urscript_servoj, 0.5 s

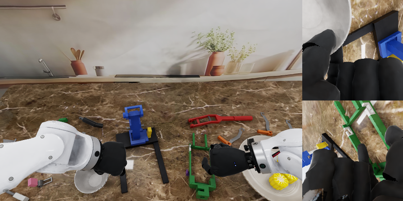R joints -54 -30 24 -85 -120 -21 -48, 421 -227 59, 21 -3 -98, -16 -99 0, 41, tips -4 -122 203, 10 -171 195, -25 -133 94, -8 -135 88, 8 -125 80. L joints 47 -41 -18 -104 70 -35 -23, 374 126 69, -20 29 -94, 52 -78 -35, 1, tips 5 146 191, 8 147 180, -23 131 94, -13 128 84, 4 124 76. Camera 160 -10 625, 69 0 -73, 0 -100 0
servoj([-0.9394, -0.5217, 0.4268, -1.4797, -2.0986, -0.3619, -0.8358]) # right
rq_move(151) # right
set_thumb([-0.004, -0.122, 0.203]) # right
set_index([0.010, -0.171, 0.195]) # right
set_middle([-0.025, -0.133, 0.094]) # right
set_ring([-0.008, -0.135, 0.088]) # right
set_little([0.008, -0.125, 0.080]) # right
servoj([0.8136, -0.7092, -0.3169, -1.8100, 1.2298, -0.6174, -0.4076]) # left
rq_move(253) # left
set_thumb([0.005, 0.146, 0.191]) # left
set_index([0.008, 0.147, 0.180]) # left
set_middle([-0.023, 0.131, 0.094]) # left
set_ring([-0.013, 0.128, 0.084]) # left
set_little([0.004, 0.124, 0.076]) # left

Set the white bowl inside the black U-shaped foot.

rq_move(143) # right
set_thumb([-0.003, -0.122, 0.203]) # right
set_index([0.010, -0.170, 0.195]) # right
servoj([0.7709, -0.9310, -0.3424, -1.6523, 1.1831, -0.5919, -0.5438]) # left
rq_move(255) # left
set_thumb([0.004, 0.145, 0.191]) # left
